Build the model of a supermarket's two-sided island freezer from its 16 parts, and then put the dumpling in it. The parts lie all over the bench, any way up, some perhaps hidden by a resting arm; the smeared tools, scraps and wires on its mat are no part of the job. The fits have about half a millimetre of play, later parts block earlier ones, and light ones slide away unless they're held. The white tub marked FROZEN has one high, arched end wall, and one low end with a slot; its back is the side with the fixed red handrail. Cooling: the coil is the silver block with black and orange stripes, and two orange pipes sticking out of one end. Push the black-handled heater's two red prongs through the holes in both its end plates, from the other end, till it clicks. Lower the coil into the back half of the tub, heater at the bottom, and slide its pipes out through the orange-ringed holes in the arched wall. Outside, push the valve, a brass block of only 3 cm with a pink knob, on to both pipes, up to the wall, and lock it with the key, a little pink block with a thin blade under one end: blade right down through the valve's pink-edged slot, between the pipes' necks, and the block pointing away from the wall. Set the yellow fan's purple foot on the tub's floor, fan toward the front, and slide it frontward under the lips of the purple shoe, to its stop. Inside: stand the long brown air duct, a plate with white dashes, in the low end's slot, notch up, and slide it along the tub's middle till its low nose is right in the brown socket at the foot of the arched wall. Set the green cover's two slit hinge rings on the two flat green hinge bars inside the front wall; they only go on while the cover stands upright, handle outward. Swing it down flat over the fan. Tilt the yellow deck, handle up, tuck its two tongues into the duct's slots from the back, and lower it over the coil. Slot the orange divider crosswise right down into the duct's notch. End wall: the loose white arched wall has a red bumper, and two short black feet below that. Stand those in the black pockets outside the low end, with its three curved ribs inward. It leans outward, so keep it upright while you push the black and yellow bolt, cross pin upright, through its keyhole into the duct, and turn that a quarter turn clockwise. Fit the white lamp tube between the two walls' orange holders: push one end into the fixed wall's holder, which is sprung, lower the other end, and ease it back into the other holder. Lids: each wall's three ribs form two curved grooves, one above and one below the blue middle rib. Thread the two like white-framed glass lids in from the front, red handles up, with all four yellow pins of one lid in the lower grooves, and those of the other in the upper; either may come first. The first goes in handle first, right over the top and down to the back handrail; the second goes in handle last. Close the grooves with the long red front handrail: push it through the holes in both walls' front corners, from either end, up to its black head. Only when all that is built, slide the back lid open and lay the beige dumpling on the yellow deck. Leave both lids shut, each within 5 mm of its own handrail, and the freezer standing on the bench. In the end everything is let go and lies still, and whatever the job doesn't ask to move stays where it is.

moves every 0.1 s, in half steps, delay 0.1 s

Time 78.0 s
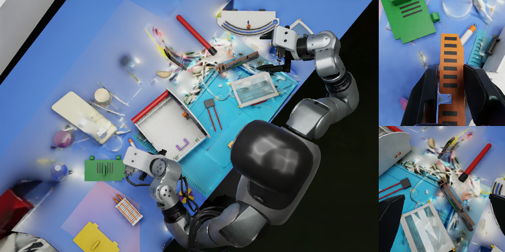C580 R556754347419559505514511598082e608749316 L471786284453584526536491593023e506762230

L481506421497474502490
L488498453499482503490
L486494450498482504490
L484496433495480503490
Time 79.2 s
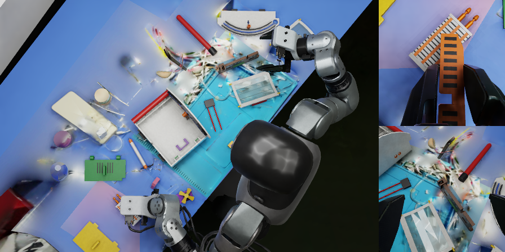C580 R556754347419559505514511598082e608749316 L467790249448586498502503600023e514756210

L492492419492470503490
L496488421493468504490
L498488429494468506490
L499488438494470506490
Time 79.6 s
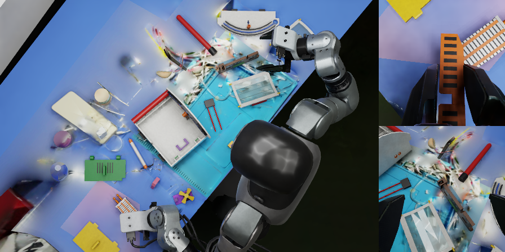C580 R556754347419559505514511598082e608749316 L467791238449585488488507599023e518755206

L497490459498480504490
L499496467498480511490e519496489
L504502471498478516490
L506504472498478518490
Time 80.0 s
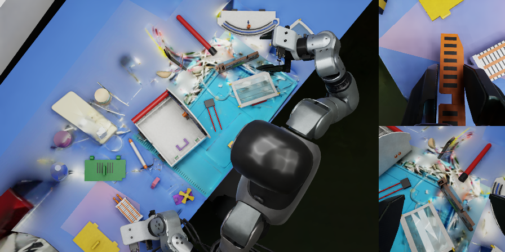C580 R556754347419559505514511598082e608749316 L467790230450584479474508596023e522754204

L499500481497486514490
L501500487498492516490
L503504491498496518490
L506508491499496520490
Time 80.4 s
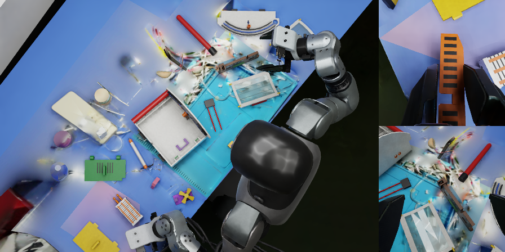C580 R556754347419559505514511598082e608749316 L469792227445579474464505593023e527757204

L503506493498498523490
L503504493499498520490
L501500494497498514490
L497496495497500507490
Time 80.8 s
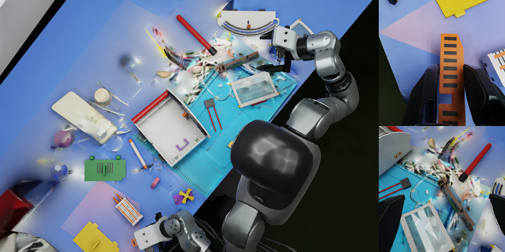C580 R556754347419559505514511598082e608749316 L470793227437573474462501593023e533759205

L498496494
L498496494
L498496494
L500498493
L500496493
L500496493
L500496493
L499498491
L499498491
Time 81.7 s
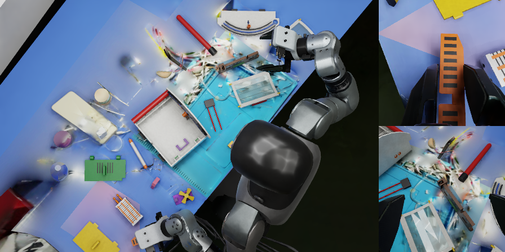C580 R556754347419559505514511598082e608749316 L470793227436572474463500593023e534759205

L498498494
L498498494
L502496499
L505494504496496501490
L505494504
L503498501
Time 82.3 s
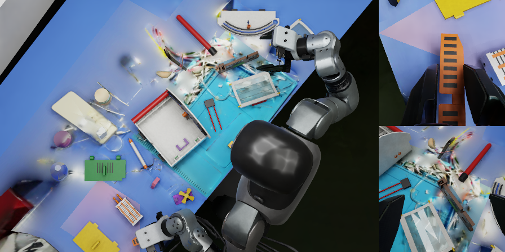C580 R556754347419559505514511598082e608749316 L471793228436572473462501593023e534759205

L502498496
L501498497
hold
L499500496
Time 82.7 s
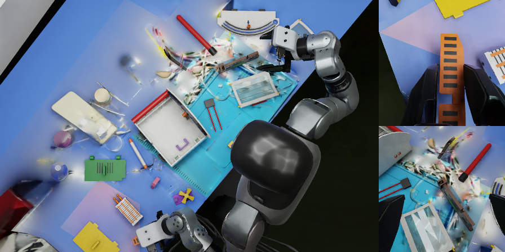C580 R556754347419559505514511598082e608749316 L471793228436572472462502592023e534759205

hold
hold
L501500497
L499500496
L501500497
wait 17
L498508497502502499490
L496516493
L493522493503502501490
